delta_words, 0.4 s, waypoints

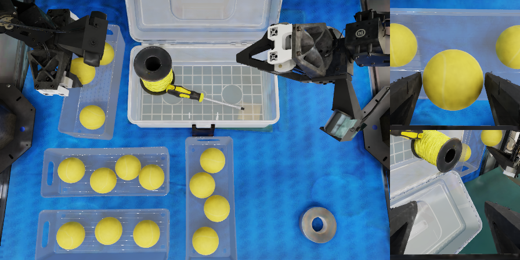R 94 434 199, -76 63 14, -65 -75 -15, 61. L -233 570 244, 16 99 0, -7 1 -100, 53. Camera 678, 0 98 20, 100 0 0

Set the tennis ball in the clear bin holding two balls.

R right 2 down 6 away 2 tipright 1 open 1 L left 5 down 3 near 2 tipnear 1 tipleft 1 close 6
